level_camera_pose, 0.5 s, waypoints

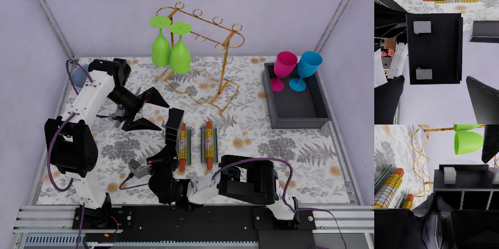R -67 816 397, -19 6 98, 9 -99 7, 3. L -92 726 450, 68 70 -22, 24 6 97, 90. Camera 945, -1 86 50, 100 1 0
R483704349481506598509401507003 L477681362568570478524506597090

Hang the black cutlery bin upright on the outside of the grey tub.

R504701349487514598518403516000 L476683362567570475525511596091
